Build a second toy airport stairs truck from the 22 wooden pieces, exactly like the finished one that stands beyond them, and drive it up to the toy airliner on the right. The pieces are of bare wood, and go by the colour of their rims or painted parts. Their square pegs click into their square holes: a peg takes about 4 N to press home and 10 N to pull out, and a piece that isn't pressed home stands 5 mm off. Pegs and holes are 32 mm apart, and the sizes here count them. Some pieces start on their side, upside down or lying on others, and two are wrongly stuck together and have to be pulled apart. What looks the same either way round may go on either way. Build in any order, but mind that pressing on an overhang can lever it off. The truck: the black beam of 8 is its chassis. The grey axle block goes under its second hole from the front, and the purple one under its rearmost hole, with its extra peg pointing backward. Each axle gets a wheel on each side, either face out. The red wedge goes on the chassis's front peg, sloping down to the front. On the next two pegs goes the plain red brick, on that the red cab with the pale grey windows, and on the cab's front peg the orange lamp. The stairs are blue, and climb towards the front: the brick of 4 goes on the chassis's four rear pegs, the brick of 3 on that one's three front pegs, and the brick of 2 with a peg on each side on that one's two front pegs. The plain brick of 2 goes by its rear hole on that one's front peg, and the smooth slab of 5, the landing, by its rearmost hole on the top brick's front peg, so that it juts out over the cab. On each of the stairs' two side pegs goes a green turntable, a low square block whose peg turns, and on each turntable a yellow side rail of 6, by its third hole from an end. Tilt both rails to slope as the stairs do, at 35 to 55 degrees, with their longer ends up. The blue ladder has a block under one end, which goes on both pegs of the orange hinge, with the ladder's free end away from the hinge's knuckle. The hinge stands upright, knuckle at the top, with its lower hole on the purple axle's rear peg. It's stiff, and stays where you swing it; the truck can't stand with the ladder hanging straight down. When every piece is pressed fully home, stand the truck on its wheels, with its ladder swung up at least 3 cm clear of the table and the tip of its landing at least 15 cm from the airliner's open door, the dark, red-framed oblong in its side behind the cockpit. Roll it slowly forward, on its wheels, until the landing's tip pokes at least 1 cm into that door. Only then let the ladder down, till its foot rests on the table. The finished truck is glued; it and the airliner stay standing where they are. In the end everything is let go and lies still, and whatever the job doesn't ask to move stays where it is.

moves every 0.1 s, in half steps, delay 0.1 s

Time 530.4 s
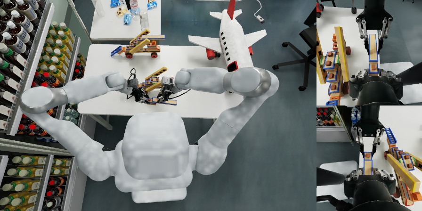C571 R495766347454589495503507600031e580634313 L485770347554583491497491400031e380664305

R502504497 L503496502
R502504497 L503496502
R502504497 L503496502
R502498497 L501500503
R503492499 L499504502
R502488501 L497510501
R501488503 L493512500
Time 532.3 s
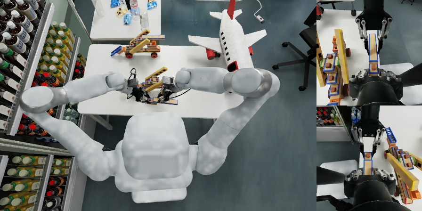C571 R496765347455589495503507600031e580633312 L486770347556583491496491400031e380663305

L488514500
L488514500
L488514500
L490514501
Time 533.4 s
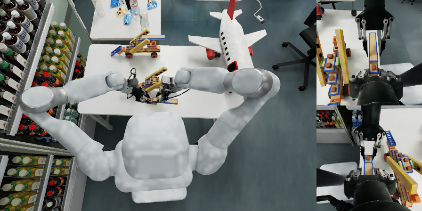C571 R494763347452588495502507600041e581633312 L486770347556582491496492400031e380663305

R514510500 L497504501
R510506499
R504504500
R509490501
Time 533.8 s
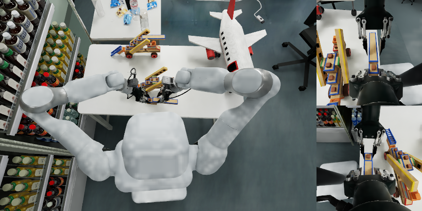C571 R496764347454588495502507600041e581633311 L486770347556583491496491400031e380663305

R513478501
R523456505
R530442505
R548452510
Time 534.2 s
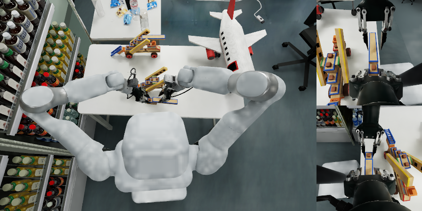C571 R500757347454589494502508600041e585631306 L486770347556583491496491400031e380663305

R563470512e556506457
R551486509e547512471
R551492509
R564498508
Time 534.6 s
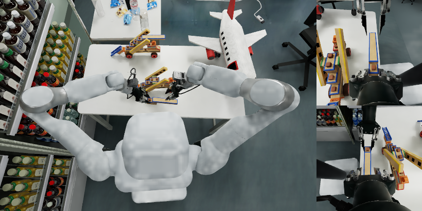C571 R511753347454589494501507600041e594631298 L486770347556583491496491400031e380663305

R569502511
R569502511
R572502510e547526471
R569502511e546528473
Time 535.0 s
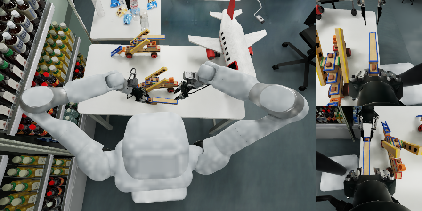C571 R524754348454589494501507600041e600634293 L486770347556583491496491400031e380663305

R566502512 L501472503502492501490
R571502512 L501446506503484502490
R569504511 L506432509506484499490
R540500509 L507430507506484499490
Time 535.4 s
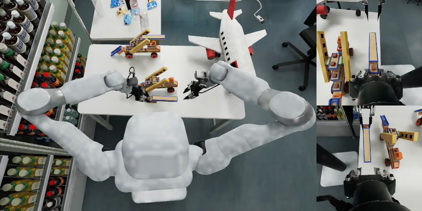C571 R537755350454589494502507600041e607638288 L486764348555583495504492400031e379660302

R511498505 L505426508504482500490
R501496503e509510497 L506424506504484500490
Re511510498 L505424510506484499490e506448461
R498498503 L506424513507482500490e512440460
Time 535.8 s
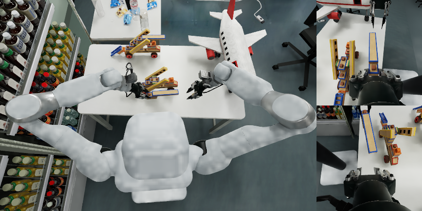C571 R541755350454589495502507600041e609639286 L487748349555583505518494402031e377654294

L502430516506484502490
L506434520504484500490
L510432533506482499490e521454475
L511434535508484498490e529446473
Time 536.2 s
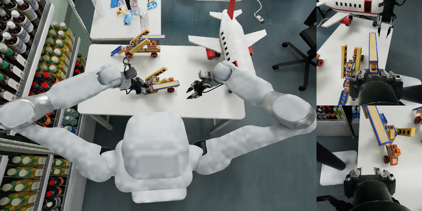C571 R541755350454589495502507600041e610640286 L488735353554583514530496405031e380646289

L511450550507486500490
L515464562506486499490
L517472566504486498490
L518490564503500495490e547474527
